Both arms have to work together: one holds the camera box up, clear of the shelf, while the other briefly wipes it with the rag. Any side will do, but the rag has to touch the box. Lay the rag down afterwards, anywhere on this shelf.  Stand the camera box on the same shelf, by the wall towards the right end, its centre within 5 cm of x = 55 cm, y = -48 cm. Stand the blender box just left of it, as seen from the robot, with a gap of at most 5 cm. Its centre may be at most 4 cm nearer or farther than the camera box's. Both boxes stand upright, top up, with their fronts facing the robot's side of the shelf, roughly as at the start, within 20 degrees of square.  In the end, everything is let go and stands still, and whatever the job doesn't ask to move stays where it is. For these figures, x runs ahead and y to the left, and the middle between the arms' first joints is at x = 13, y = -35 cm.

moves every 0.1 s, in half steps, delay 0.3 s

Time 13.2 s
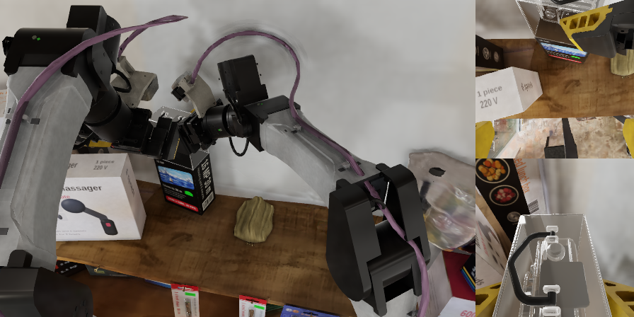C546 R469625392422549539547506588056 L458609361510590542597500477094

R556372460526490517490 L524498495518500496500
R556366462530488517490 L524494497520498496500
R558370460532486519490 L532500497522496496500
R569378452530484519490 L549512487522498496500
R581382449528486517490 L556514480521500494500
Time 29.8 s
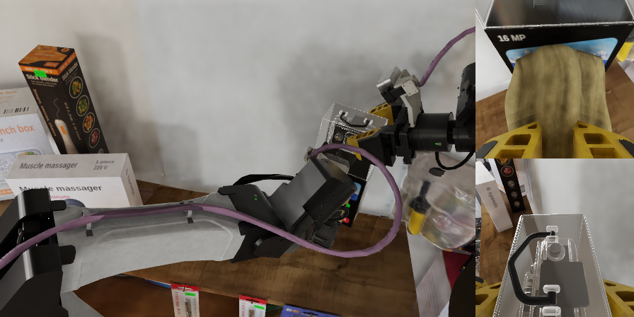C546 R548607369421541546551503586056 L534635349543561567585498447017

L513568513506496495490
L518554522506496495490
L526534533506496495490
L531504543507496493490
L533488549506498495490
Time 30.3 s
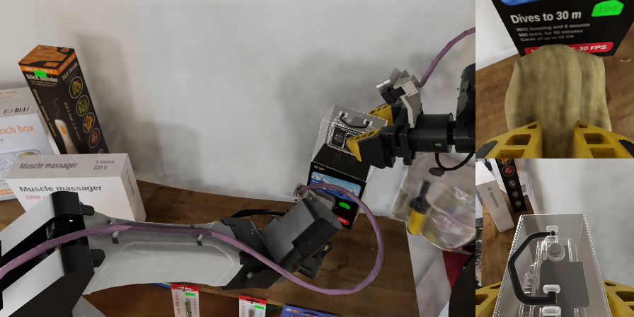C546 R548607369421541546551503586056 L531654347540565565585502447017

L529454541506498495490
L527426529506500495490
L516416514
L505414510
R498502496494502503490 L498410504
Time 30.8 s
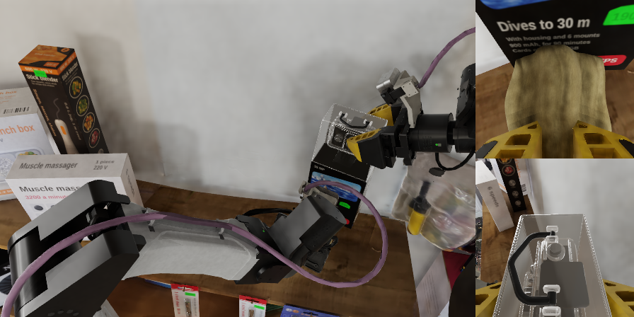C546 R548607370421540546550500586056 L536652353541562567586500448017

R498502496494502503490 L496410500
R498502496494502503490 L496436502
R500502496494502503490 L496462502
R498504496 L496482504
R498502496 L498486504
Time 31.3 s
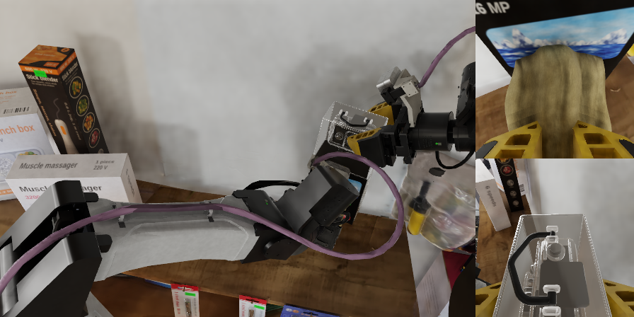C546 R548607370421540547551499586056 L537639353541562567585499448017

R498502496 L500484504
L501484506
L503484506
L503484506
L505486508
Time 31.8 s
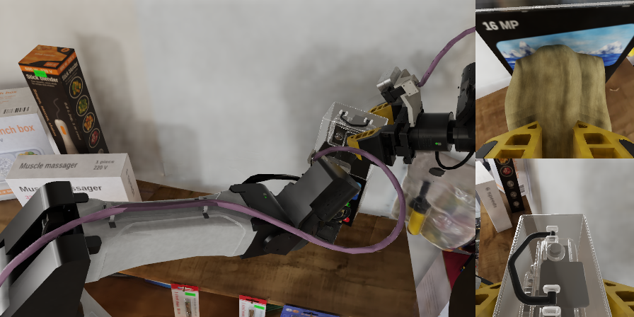C546 R548607370421540547551502586056 L536637353540563566585500448017

L505488508
L503490506
L503492506
L503494506
L503494506
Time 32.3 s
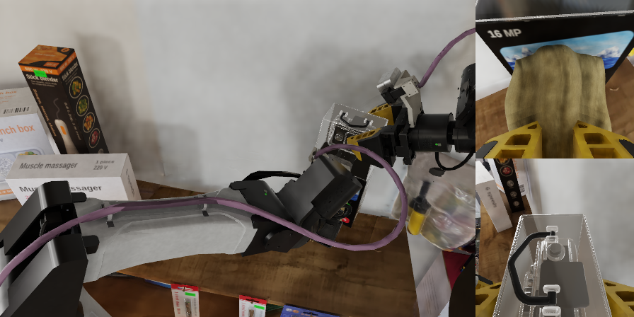C546 R548607370421540547552502586056 L536636353540563566585501447016

L503494506
L503494506
L502494504
L502496504
L502496504
L502498502
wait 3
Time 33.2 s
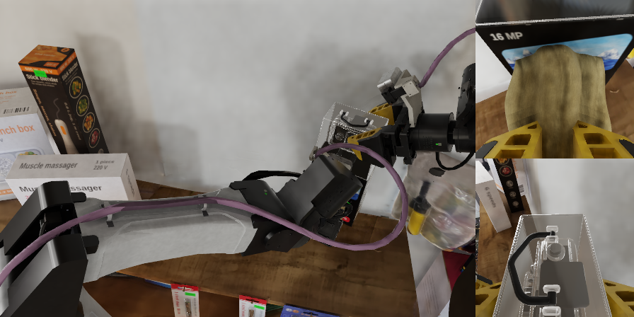C546 R548607370421540547552501586056 L536636353540562567585501448017

hold
L495500494
L491500487
L473512475494500503490
L455522461490498505490
R506506499500498500490 L433548457481498510490
R515506504504496500490 L419578457472496519490
R519506510510496499490 L421594458467498526490
R530512519514492498490 L417616463457500533490
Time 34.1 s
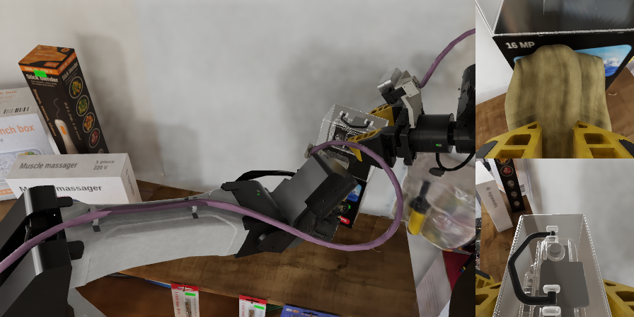C546 R548608368421541545552505586056 L533632352542560568586498449017

R543522526518488498490 L415626463451502533490
R552530531518486500490 L414630463449504534490
R549540529520484500490 L415634459447506534490
R545544523520484502490 L421636456447508534490
R536540518521484504490 L431632455449508532490
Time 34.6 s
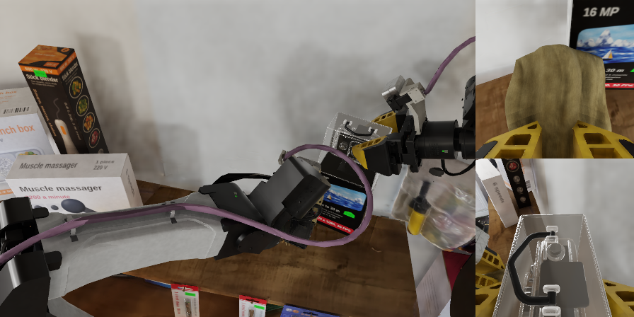C546 R552611368419542542549506587056 L522642353534570563589498455017

R526544517519488504490 L437640453449510532490
R520548516519490504490 L442642448451510529490
R512548515517494504490 L452630447458510525490
R508552515513496505490 L466614447466510520490
R510546519511498505490 L478586450473510513490
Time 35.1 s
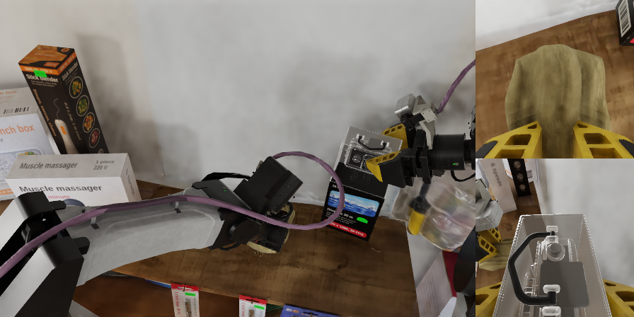C546 R558620369417541538542501591056 L512657355525583551591499458017

R510534521511498505490 L481568454477510511490
R510522521511498505490 L481556454479508510490
R510518521509500505490 L477552454477508511490
R510518519507500505490 L475552452477508513540
R510516517507500505490 L473554451475508515540
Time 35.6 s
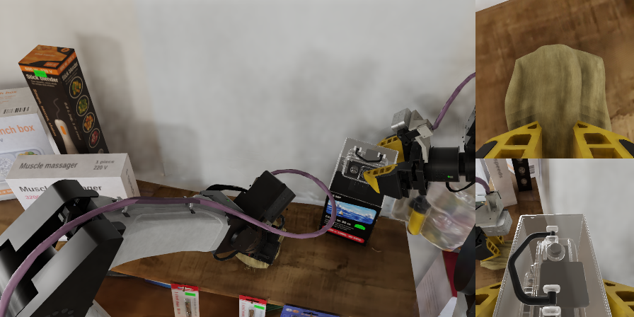C546 R558626369416540538541498591056 L511666354523585547590500457017

R510514517505500506490 L470554449475508515540
R508514515505500508490 L470554447473506515536
R508512515505500506490 L473548453475506515530
R507508511 L478534464481504512514
R503510510 L483520476487502509500
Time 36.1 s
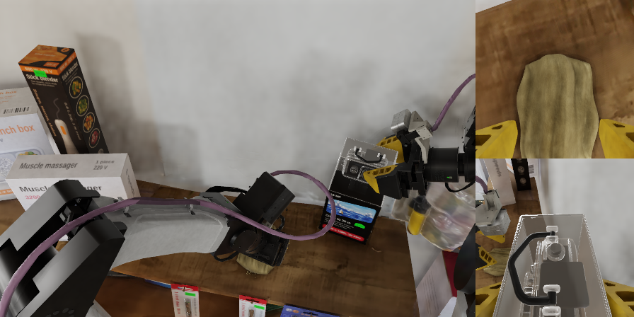C546 R558627369416538538541498591056 L511668353524586545589499455076

R503510508 L488510483493502507500
R503510506504498496490 L493504491
R502508504503498494526 L495494494
R502508504503498494526 L498484496
R504508502503498492523 L494456499
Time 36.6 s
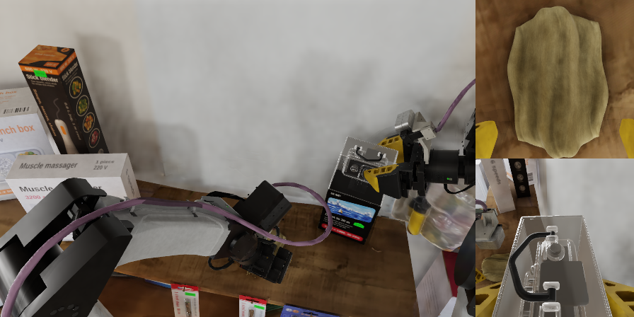C546 R559627370415534539541500591056 L508672348520591537589499454090

R504512496491500495500 L492430501508500495500
R507510489485504496500 L487402511515500492500
R509506487486506498500 L482390520519500490500
R510502485486506498500 L476402523519500492500
R522490480486510498500 L463410528519498492500
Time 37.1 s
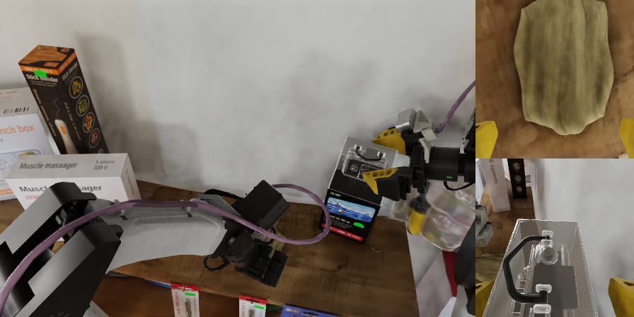C546 R559626372415532541540491591080 L505668346519591536588500453090

R531478474486514498500 L457414531523500491500
R537464470488516497500 L454408535525500491500
R525466473489512495500 L473424529521502492500
R524456463489514493500 L475424529523504491500
R527452455487518491500 L469422532525502489500
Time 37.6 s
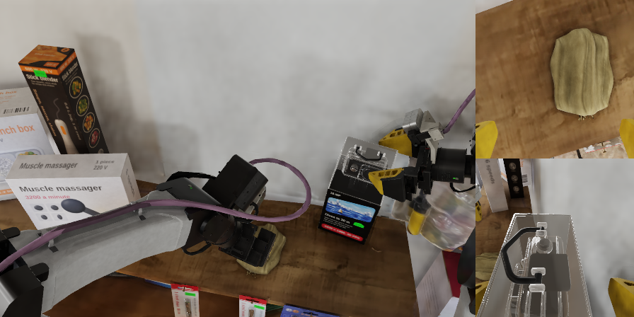C546 R564625371416532544545494589080 L497653350522586546589501455090

R536446446485524492500 L456410537531500487500
R527458453487520493500 L471420529527500487500
R522472445481522494500 L473420529529502487505
R519486436477524494500 L469418532529502487505
R524490423473530493500 L454406539535498486500
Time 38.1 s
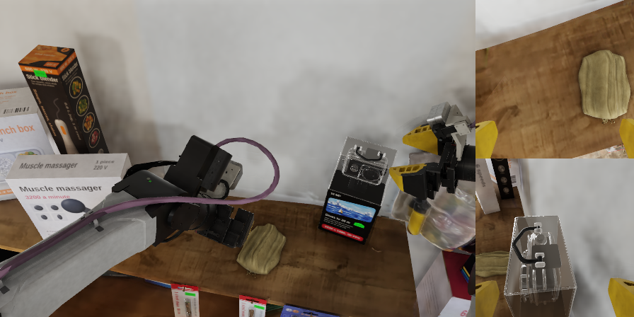C546 R571617367422535553554492584080 L488643355524579556591502458090

R521490437477526492500 L469416533531500489500
R516492440479522492500 L473414531533502486500
R514500440477522492500 L468410536537502486500
R515508430473524493500 L450400542542498483500
R512506440477520494500 L470408535539500486500
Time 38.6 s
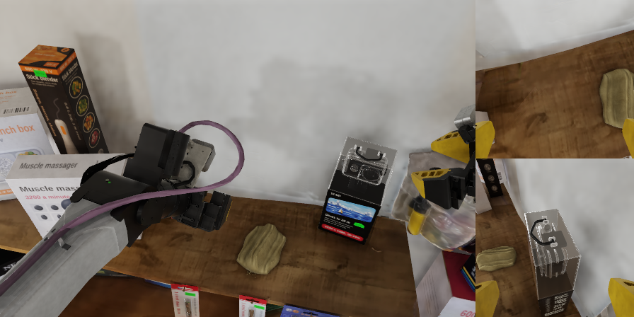C546 R576612357431540561564494577080 L480635358526573563591503460094

R503504451481516496500 L471408533541504488500
R498508460482512498500 L464406536543502487500
R500512460480512498500 L444396540549498487500
R500510464482510498500 L463406532543500489500
R497508470484508500500 L467410528543504491500
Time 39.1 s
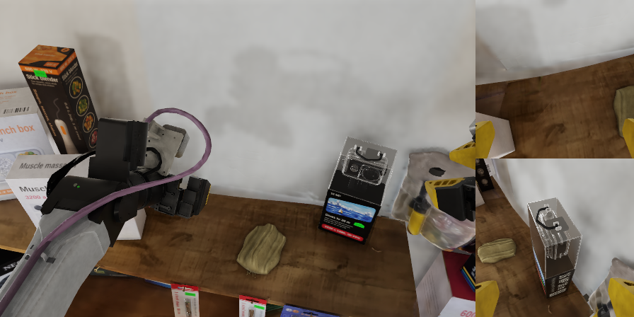C546 R578611350438545564571496571080 L469628362526563573594501466094

R493508475486506500500 L461410526543504491500
R493508477488506499500 L439406531549500491500
R494508479488506499500 L458416525542502495500
R494508479488506499500 L462420522542506495500
R494506483490504499500 L456426521540504496500
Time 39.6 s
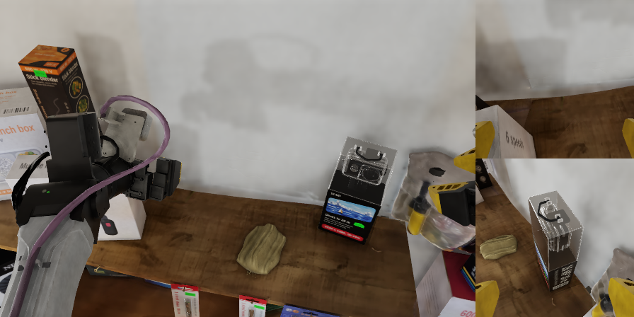C546 R579611349440547564572497569080 L455619367524548584596498474094

R497504488492504501500 L434424521544500495500
R499504494 L456436517536502498500
R502504498 L459436514536506500500
L451432515536506500500
L431430516538502498500
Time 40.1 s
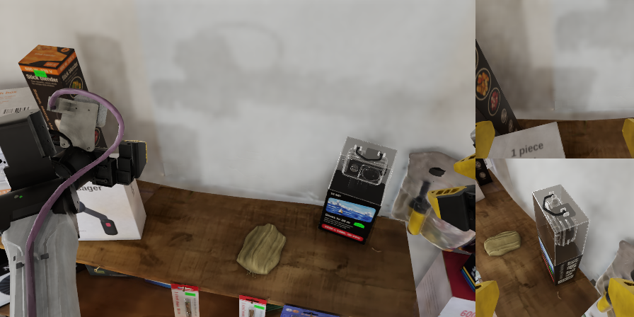C546 R578612346442551563574501567080 L442612370520533592598497480094

L451438511532502499500
L457434509532506501500
L452428505532508503500
L436430507530504503500
L450434505528504503500
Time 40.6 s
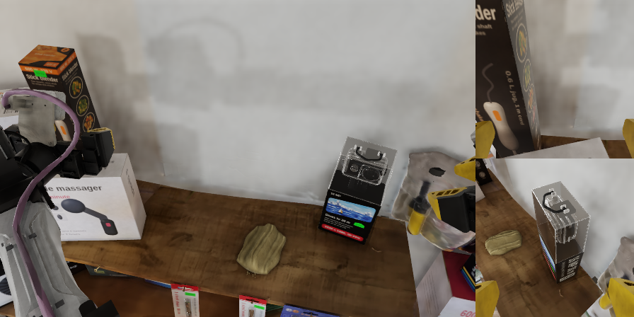C546 R578612346442551563574501567080 L431607372520521596598496481094

L466424504529508507500
L472420501527508511500
L470424501525506511500
L474432501521504510500
L482440500519504510500
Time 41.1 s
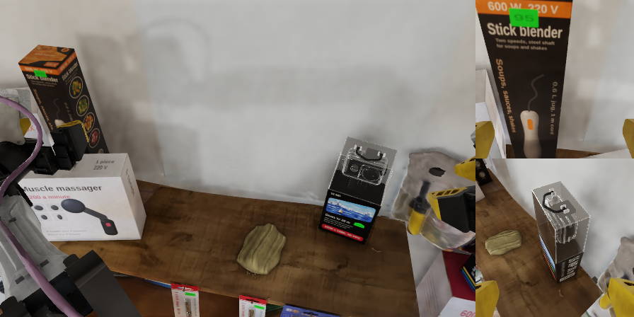C546 R578612346442551563574501567080 L420605373519513597598492482094

L484444500519504510500
L490448499517504510500
L488448499515502510500
L488448499515502510500
L484448500515502510500
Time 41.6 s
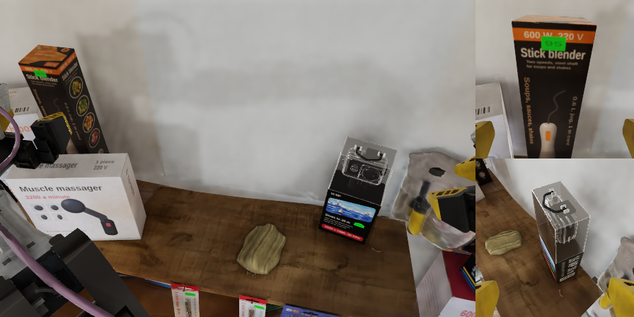C546 R578612346442551563574501567080 L414601373520507598598492480094

L486452500515502510500
L490454499513502511500
L496454498511502511500
L500454498511502511500
L500458498511502511500
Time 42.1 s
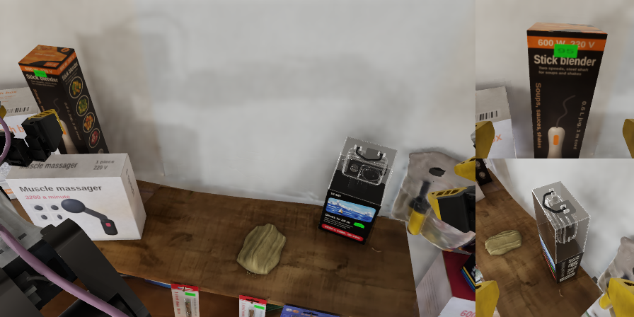C546 R578612346442551563574501567080 L412600374520505598598492480094

L500462498511500509500
L500462498511500509500
L498466498509500509500
L500474498507500507500
L500486498
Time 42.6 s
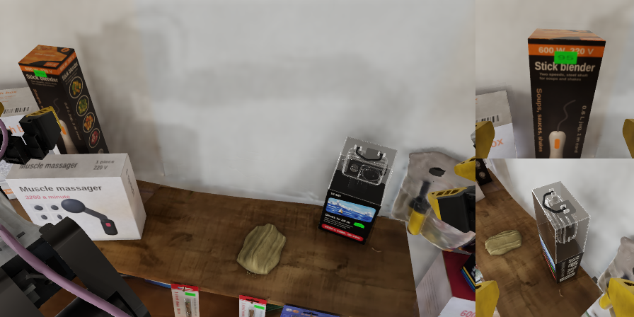C546 R578612346442551563574501567080 L412598374521504598598494479094

hold
hold
hold
hold
L501502506
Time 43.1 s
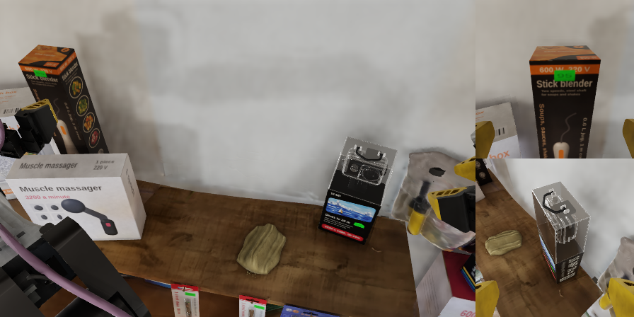C546 R578612346442551563574501567080 L412594374521501598598498479094

L502502514500496500500
L508502535
L512500553500492502500
L518498574502492502500
L513496585504490504500
L505496582504490504500
L500496574504488504500
L496494559504488504500
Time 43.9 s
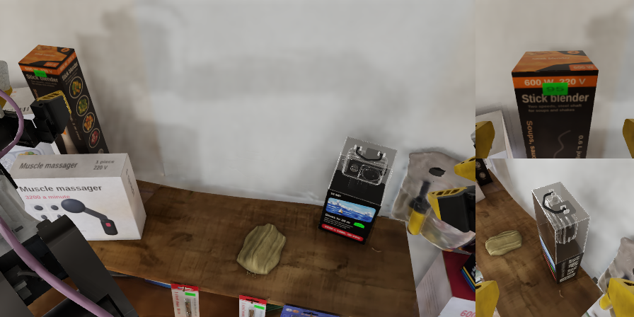C546 R578612346442551563574502567080 L416594383522500597597499478094

L497494547504490504500
L496494533504492502500
L495496525502494502500
L496498519502494502460
L498498514500496502460
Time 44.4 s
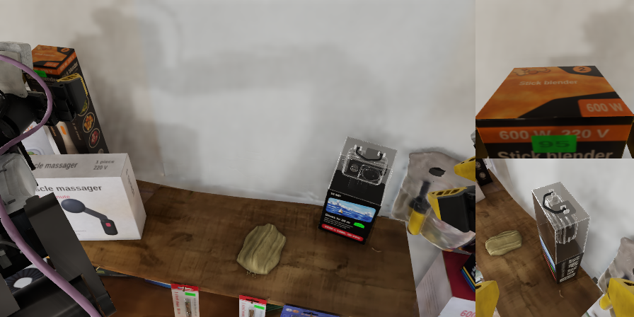C546 R578612346442551563574502567080 L418594393520499598598500480094

L499500512500496500460
L497502510500496500460
L497502510500496500460
L497502510500496500460
L499494512
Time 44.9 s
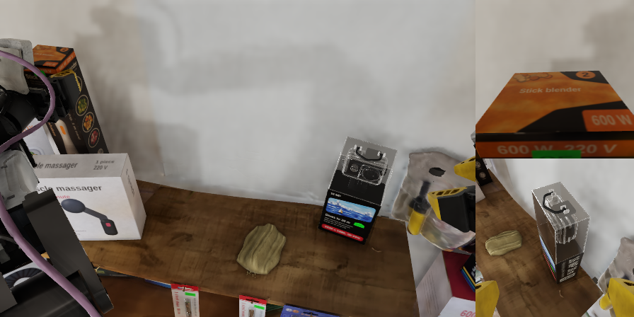C546 R578612346442551563574502567080 L417593394519499598598500481068

L499486512
L502462514498500500490
L506440515
L510412517500504500490
L517384512504506502490
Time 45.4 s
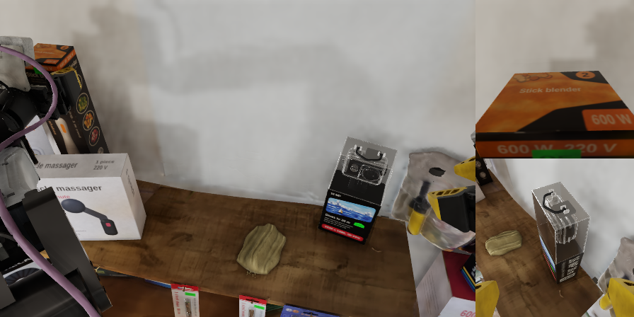C546 R578612346442551563574502567080 L417593396517500599599499483068

L541368508511508505490
L563360503515508508490
L586380495519506510490
L597404489519506510490
L595420482519504510490
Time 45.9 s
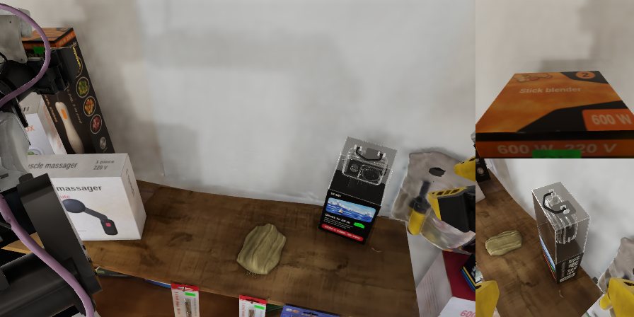C546 R578612346442551563574502567080 L419585402518509598598492483068

L591414470523502510490
L590404460527500511490
L592400456531498511490
L568404458531498511490
L564410457531498509490
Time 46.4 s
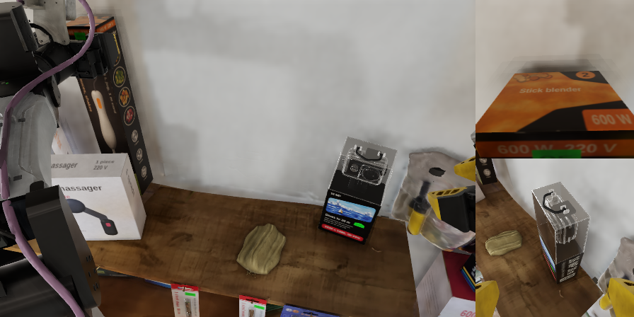C546 R578612346442551563574502567080 L438584406523515596597491479068

L564414457531498507490
L573416454531496507490
L563410455533498504490
L565404453535500504490
L561402451536498502490
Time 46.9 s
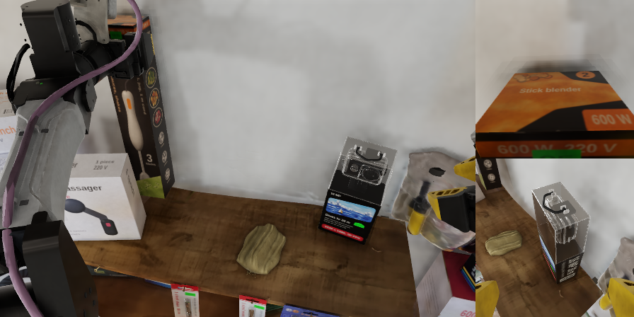C546 R578612346442551563574502567080 L452583403523517596597493478068

L567404450536496500490
L551404454536498500490
L553404454536498498490
L551404454536496496490
L559402451536494494490
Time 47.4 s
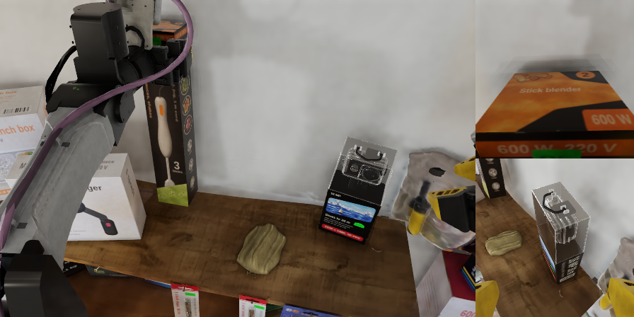C546 R578612346442551563574502567080 L471584399527519595596497474068

L545402455536496494490
L545400455537496490490
L544400457537494490490
L552398456537492488490
L540398459537496486490
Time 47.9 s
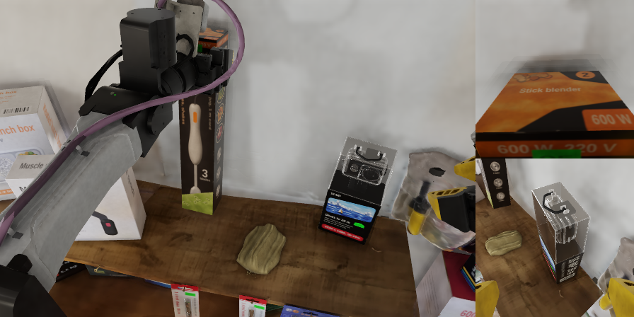C546 R578612346442551563574502567080 L487584394529520594596500471068

L540398463534496484490
L541398467534494482490
L551398468534492482490
L544398475534494482490
L546392477534494478490
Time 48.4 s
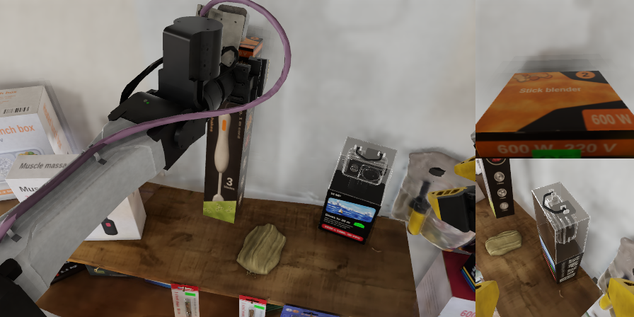C546 R578612346442551563574502567080 L500584389528519594596504471068

L544380479536492476490
L548372477537492472490
L538372478537494470490
L530378481535494470490
L519380486533492470490
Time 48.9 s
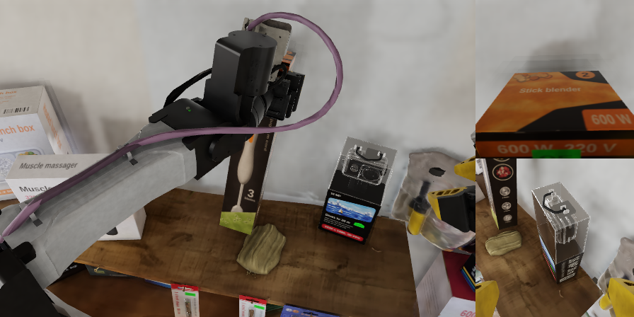C546 R578612346442551563574502567080 L515587384529521593595509469068

L515382488533492468490
L513382487531494468490
L509384487531494468490
L503384490529494469490
L493384493529494469490
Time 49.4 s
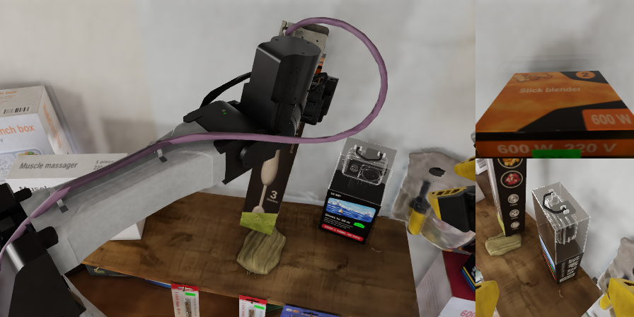C546 R578612346442551563574501567080 L525586381529519594594510468068

L493388493529494469490
L495388492529496469490
L499390490527496469490
L503390490527498469490
L495390490527498467490
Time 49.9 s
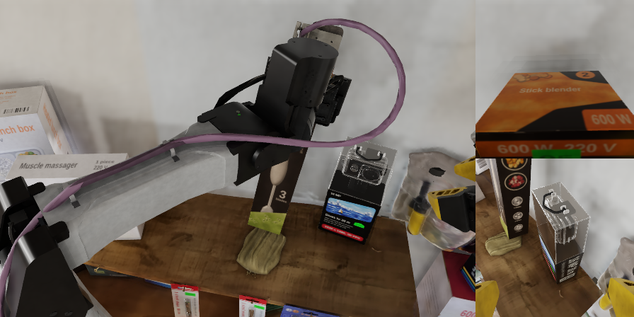C546 R578612346442551563574501567080 L528585380528518594595511469068

L487390493527496467490
L483392496527496469490
L483392496527496469490
L483392496525496469490
L485394496525496469490
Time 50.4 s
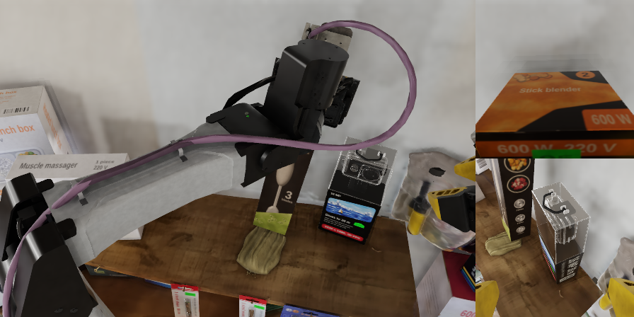C546 R578612346442551563574501567080 L530585380529517594595511469068

L485398496525498469490
L487416495521498474490
L489436493518500480490
L489450493512500485490
L491460493511502487490
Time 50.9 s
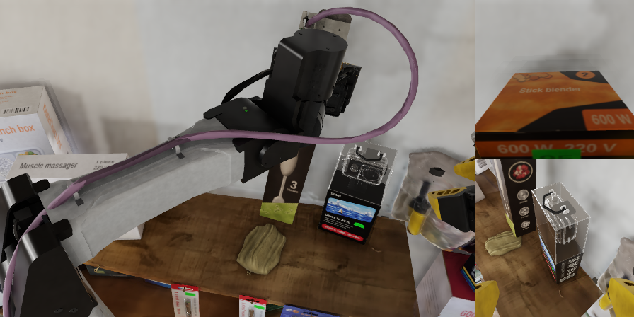C546 R578612346442551563574501567080 L530578380528510596596506471068

L493470495507502489490
L498482496505502493490
L502496500
L504506502
L506512501
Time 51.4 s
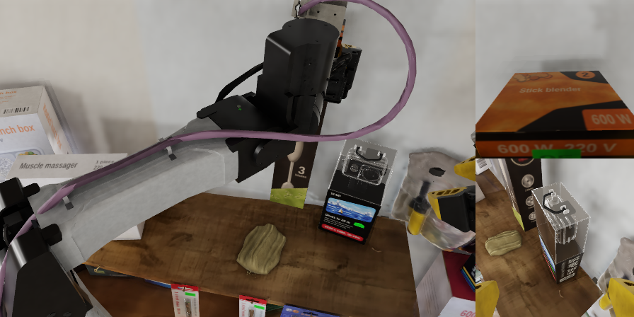C546 R578612346442551563574501567080 L528571379528502596596501472068

L506512501
L506512501
L504512502
L504512502
L504512502
L504510502
L504510502
L504522500
L504532498
L510560495
L509574491502498500490
L511578489
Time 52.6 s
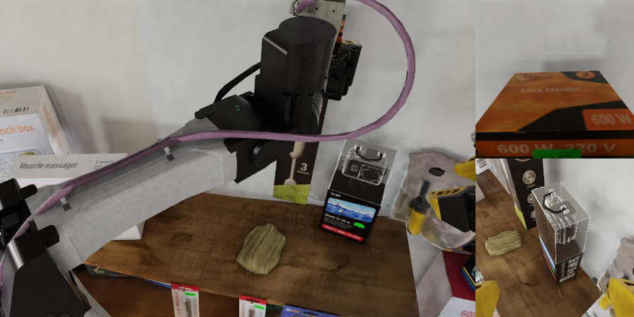C546 R578612346442551563574501567080 L528572379528502596596501472068

L511570489507498493490
L501528492509496491490
L494510497511494489490
L492506499511494489490
L494516499507494491490
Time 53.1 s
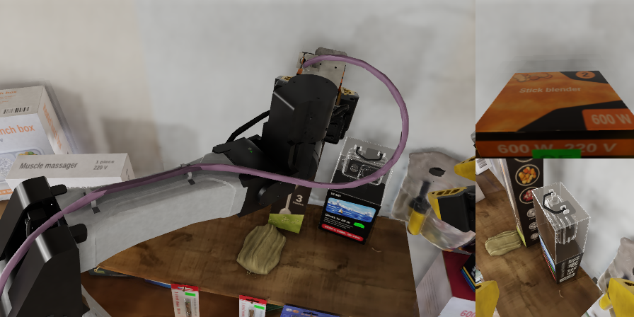C546 R578612346442551563574501567080 L532591378530506595595505469068

L494520499504496498490
L496514500
L496512500
L498512500
L498512500
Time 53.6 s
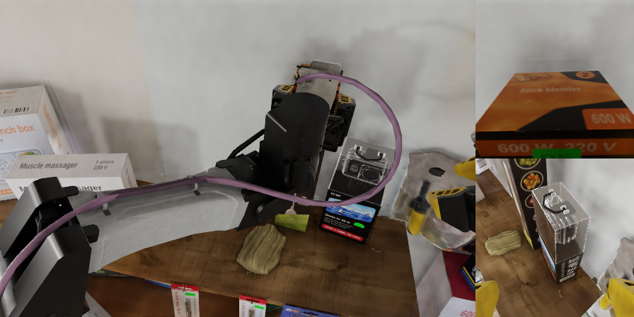C546 R578612346442551563574501567080 L531593378530500596596501470068

L498512500498496502527
L498512500498496502527
L498512500498496502524
L502542502489498513500
L511562507484500522500
